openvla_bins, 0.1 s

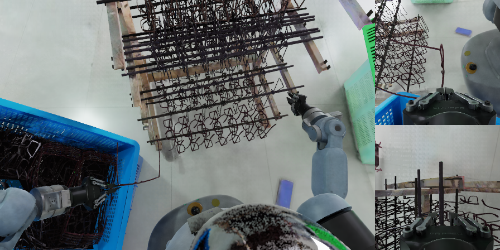R 459 -133 1021, -10 -52 85, 13 84 53, 25. L -221 199 724, 54 5 84, 19 96 -18, 4. Camera 1389, 0 -38 -93

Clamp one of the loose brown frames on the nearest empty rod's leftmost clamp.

128 128 128 128 128 128 65 144 117 126 131 143 113 0
